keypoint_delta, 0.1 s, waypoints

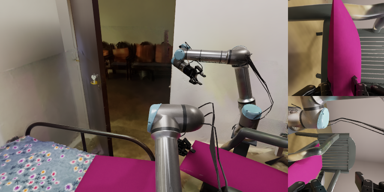R 423 373 1155, 53 29 -80, 20 -96 -22, 61. L 305 750 821, 79 29 -55, 24 -96 -16, 38. Camera 770, 0 40 92, 100 0 0

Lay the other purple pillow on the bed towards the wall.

R500500500500505501501496499 L466464483492536506510464494
